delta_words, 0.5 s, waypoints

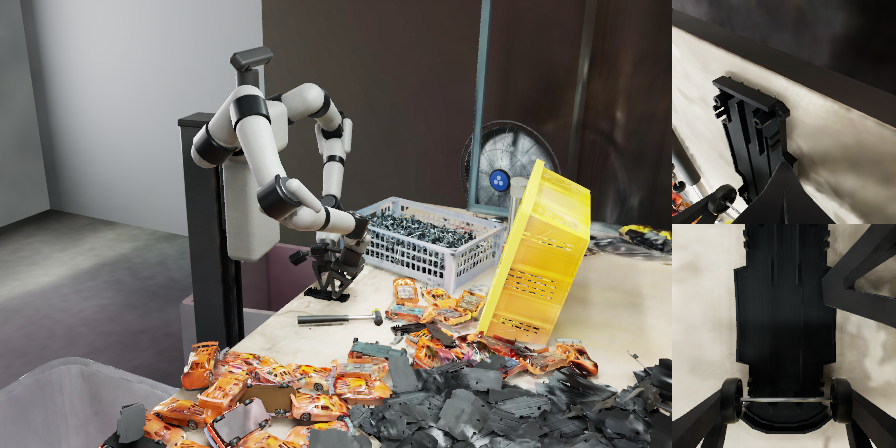R 12 836 1767, -27 96 10, 36 0 93, 59. L -34 852 1815, -6 76 -65, 32 63 71, 0. Camera 864, 0 34 94, 100 0 0

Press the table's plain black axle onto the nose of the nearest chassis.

R right 2 down 13 near 1 tipaway 0 close 11 L down 3 away 3 tipaway 1
